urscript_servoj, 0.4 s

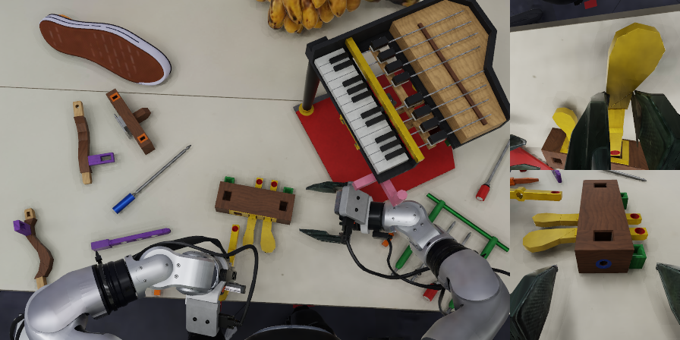R joints -65 -56 98 25 74 -34 44, 301 -62 41, 19 92 -34, 98 -20 0, 74. L joints -68 72 -70 -35 24 -31 -64, 186 86 51, 7 -20 -98, 19 96 -18, 17. Camera 87 38 933, 31 0 -95, -2 -100 0
servoj([-1.1315, -0.9811, 1.7091, 0.4344, 1.2995, -0.5903, 0.7742]) # right
rq_move(23) # right
servoj([-1.1917, 1.2633, -1.2193, -0.6085, 0.4275, -0.5347, -1.1254]) # left
rq_move(203) # left

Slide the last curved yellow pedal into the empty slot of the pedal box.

servoj([-1.1315, -0.9809, 1.7090, 0.4357, 1.2994, -0.5903, 0.7748]) # right
servoj([-1.1678, 1.1293, -1.3087, -0.6670, 0.6163, -0.4044, -1.2940]) # left
rq_move(255) # left
